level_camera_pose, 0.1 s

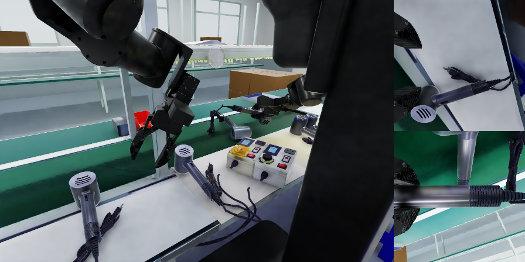R 327 349 1063, -42 45 79, 11 -84 53, 33. L -143 295 472, -48 86 -17, -84 -51 -17, 60. Camera 459, 0 40 92, 100 0 0
R582587516458545579511416553033 L464574368452586483416449483060

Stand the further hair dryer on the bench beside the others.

R582587516458545579511416553000 L465573369454587484414452483066
